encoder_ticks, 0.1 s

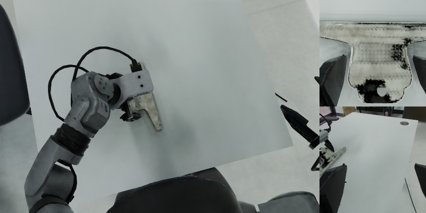R joints 16 -16 -71 -39 24 47 80, 169 -279 200, 89 38 -26, 39 -92 -2, 80. L joints -55 28 -48 11 10 45 -67, 294 18 17, 0 -42 -91, -100 -2 1, 78. Camera 103 8 722, 22 -6 -97, -28 -96 0
2226,1861,1235,1604,2320,2581,2960,80,1420,2372,1503,2175,2159,2559,1286,78

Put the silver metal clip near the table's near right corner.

2226,1861,1235,1604,2320,2581,2960,80,1408,2401,1512,2126,2154,2595,1256,80
